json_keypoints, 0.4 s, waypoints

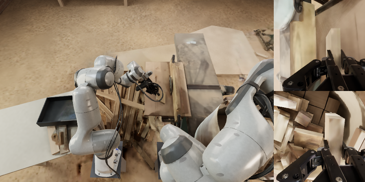R 136 -546 465, 0 0 -100, 94 35 0, 24. L 441 -143 72, -46 -65 -61, 6 66 -75, 17. Camera -153 -11 1127, 51 3 -86, 3 -100 -2
{"right": {"points": [136.4, -545.3, 585.1, 115.4, -553.3, 465.2, 156.7, -537.9, 465.1]}, "left": {"points": [496.5, -65.1, 145.1, 441.9, -130.6, 58.6, 439.7, -154.9, 86.2]}}

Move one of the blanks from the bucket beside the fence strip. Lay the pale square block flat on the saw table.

{"right": {"points": [243.8, -486.4, 585.2, 234.8, -491.9, 465.2, 252.0, -481.8, 465.2]}, "left": {"points": [498.4, -36.2, 103.6, 441.4, -125.5, 46.4, 440.7, -134.3, 64.5]}}
